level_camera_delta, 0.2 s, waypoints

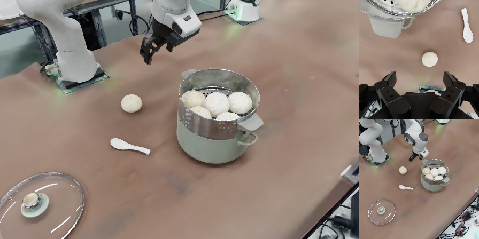R -58 448 703, -21 95 25, -68 4 -73, 85. Camera 718, 1 72 69, 100 -1 0

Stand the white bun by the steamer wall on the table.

R535498468498489504501
